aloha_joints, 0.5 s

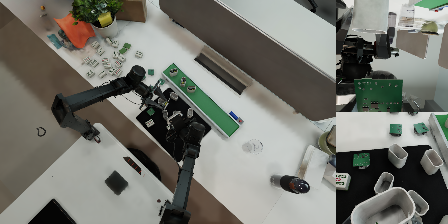R joints 25 100 74 -23 -39 -41, 362 -21 148, 20 78 -60, 98 -20 6, 46. L joints -13 93 70 -9 61 -155, 374 65 234, 17 -95 -27, 97 21 -10, 38. Camera 208 -118 1071, 18 16 -97, 68 -74 0
[-0.228, 1.632, 1.221, -0.159, 1.072, -2.700, 0.43, 0.428, 1.745, 1.289, -0.404, -0.675, -0.715, 0.53]

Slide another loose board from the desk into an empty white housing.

[-0.354, 1.749, 1.231, 0.196, 1.102, -2.819, 0.30, 0.465, 1.679, 1.128, 0.007, -0.620, -0.321, 0.40]
